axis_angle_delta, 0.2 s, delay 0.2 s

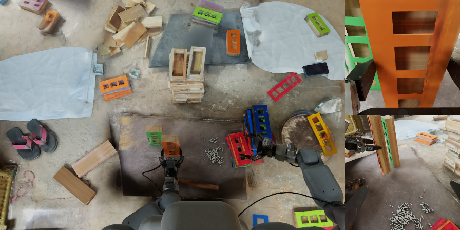R 420 -274 250, 32 89 -34, 93 -35 -5, 100. L 427 64 171, 95 -1 -31, 1 -100 7, 81. Camera 72 49 1513, 37 1 -93, -1 -100 -1

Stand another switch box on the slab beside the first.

right position: 0.0 0.0 0.0; rotation: -0.10 0.48 0.87 0.1; gripper: 10.1
left position: 4.8 -2.3 -2.5; rotation: 0.74 -0.64 -0.21 4.8; gripper: 4.0
